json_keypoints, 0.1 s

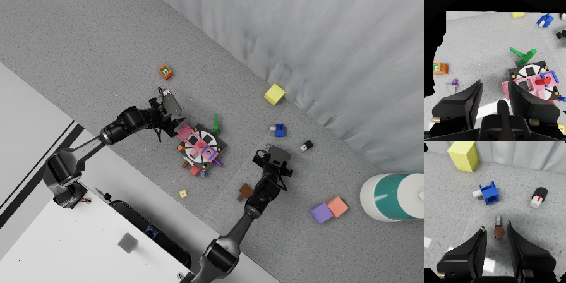R 575 -242 44, 65 17 -74, 25 -97 0, 32. L 453 115 160, 54 -21 -82, -36 -93 0, 45. Camera 274 -165 1503, 13 9 -99, 61 -79 1
{"right": {"points": [497.0, -262.3, 133.3, 568.4, -216.9, 44.3, 581.7, -267.3, 44.5]}, "left": {"points": [388.5, 140.0, 258.0, 441.3, 85.2, 159.7, 464.7, 145.5, 159.9]}}

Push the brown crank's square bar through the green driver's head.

{"right": {"points": [501.7, -260.5, 118.6, 574.6, -217.6, 29.5, 586.0, -268.7, 29.6]}, "left": {"points": [388.5, 140.3, 258.2, 441.3, 85.6, 160.0, 464.6, 145.5, 160.2]}}
